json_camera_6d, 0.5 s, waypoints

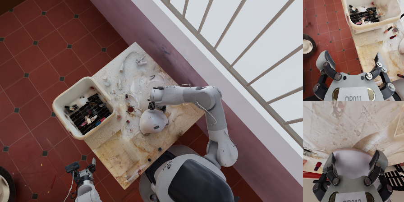R 38 55 1449, -2 33 94, 99 13 -2, 108. L -386 350 1169, -35 -53 78, 89 -44 10, 126. Camera 1443, 0 -25 -97
{"right": {"position": [0.038, 0.055, 1.449], "rotation": [0.129, -0.934, 0.334, 0.991, 0.129, -0.020], "gripper": 0.108}, "left": {"position": [-0.386, 0.350, 1.169], "rotation": [-0.295, -0.725, -0.622, 0.891, -0.444, 0.096], "gripper": 0.126}}

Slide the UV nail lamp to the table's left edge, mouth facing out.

{"right": {"position": [0.040, 0.057, 1.454], "rotation": [0.130, -0.931, 0.340, 0.991, 0.128, -0.029], "gripper": 0.108}, "left": {"position": [-0.386, 0.350, 1.169], "rotation": [-0.295, -0.725, -0.622, 0.891, -0.444, 0.096], "gripper": 0.126}}
